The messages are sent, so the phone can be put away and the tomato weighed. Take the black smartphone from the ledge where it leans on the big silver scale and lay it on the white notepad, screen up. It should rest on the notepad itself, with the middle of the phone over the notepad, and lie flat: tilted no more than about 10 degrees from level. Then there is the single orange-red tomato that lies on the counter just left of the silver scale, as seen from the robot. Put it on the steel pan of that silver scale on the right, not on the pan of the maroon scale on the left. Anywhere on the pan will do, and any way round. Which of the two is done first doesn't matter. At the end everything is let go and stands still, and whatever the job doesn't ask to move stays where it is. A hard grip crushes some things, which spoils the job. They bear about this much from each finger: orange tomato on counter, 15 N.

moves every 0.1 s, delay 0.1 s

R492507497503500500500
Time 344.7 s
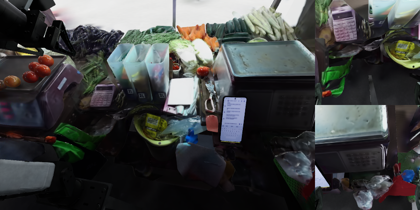C550 R605542308507587548598501482098 L430544334509589545598499481098

R483514494506500499500
R473520491511500498500
R470515493516500497500
R474512497519502496500
R476511500519503497500
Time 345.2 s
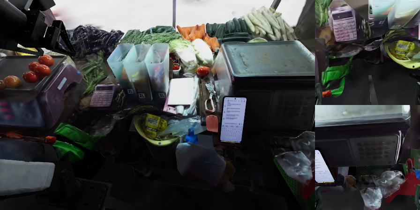C550 R594553302505585552599502486098 L430544334509589545598499481098

R477513502519504497500
R476514502519505497500
R486505504516506498500
R487504504517507499500
R486505503518508499500
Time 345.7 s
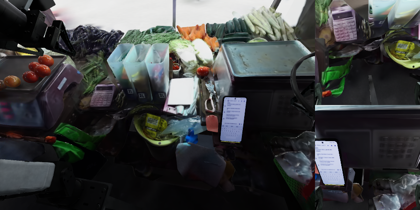C550 R582562298506575566600501490098 L430544334509589545598499481098

R483511501516506499500
R482511500517507499500
R483509501519509500500
R488504502517509500500
R488505503518510501500
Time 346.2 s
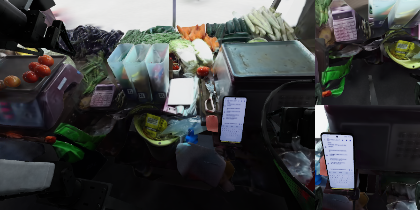C550 R570572294504566575600499495098 L430544334509589545598499481098

R487506505520512502500
R484510503519509502500
R484512508520509502500
R486511513520510503500
R486510515519509503500
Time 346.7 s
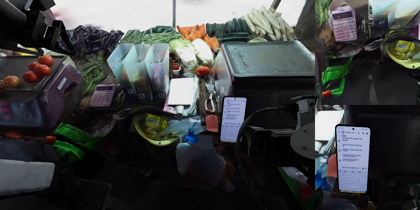C550 R562581293507554584600496494098 L430544334509589545598499481098

R486506516518507505500
R488500517517506506500
R489497516516505506500
R490493514513503505500
R492493512511502504500
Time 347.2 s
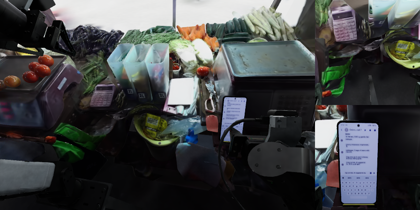C550 R557590297512543590599497489098 L430544334509589545598499481098

R494493511510502503500
R496495510509502502500
R497496509508502501500
R497496509507502501500
R498496509507503501500
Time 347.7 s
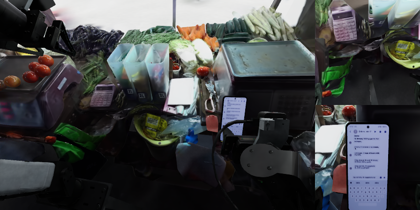C550 R554592300510538592599499490098 L430544334509589545598499481098

R500494508506503501500
R501493506506503501500
R503492504505503501500
R503493503504503500500
R504494502503503500500
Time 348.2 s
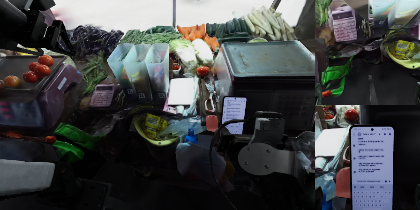C550 R553592302509535593599500490098 L430544334509589545598499481098

R504495502503503499500
R504496502502502499500
R503497501
R502499500
hold
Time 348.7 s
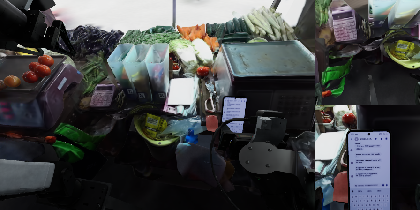C550 R554591302512533594599500488098 L430544334509589545598499481098

hold
hold
R501509507
R503519515499500501500
R502525520
R495522521499496503500
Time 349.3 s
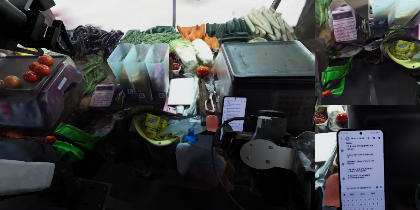C550 R557595304516533593599497483098 L430544334509589545598499481098

R489513520501494506500
R486502518503494508500
R486501516503494507500
R488502513502495506500
R490504511501496505500
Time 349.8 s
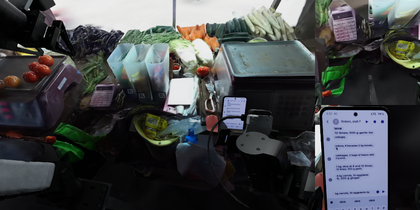C550 R558602310516535592599497484098 L430544334509589545598499481098

R491504510501496504500
R492504510501496504500
R492504510501496503500
R492504509501496503500
R491502507501496503500
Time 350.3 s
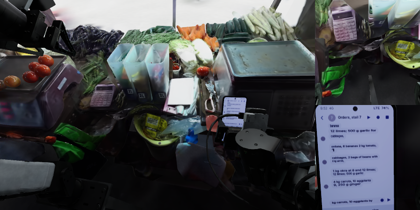C550 R558604313516535592599498484098 L430544334509589545598499481098

R491500505501496503500
R492498504501496503500
R493499503500497503500
R493501502499497502500
R493502502499497502500
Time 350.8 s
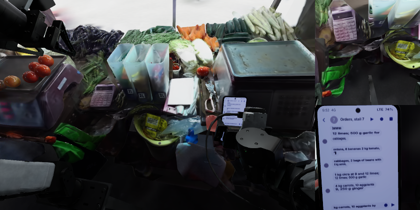C550 R558604314515534593599499485098 L430544334509589545598499481098

R494501502499497502500
R495501502
R497500502
R498499502
R499499502
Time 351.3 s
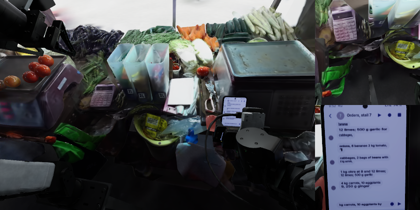C550 R556605314511535593599500488098 L430544334509589545598499481098

hold
hold
hold
hold
R500499500501501500493
R500499500501501500493
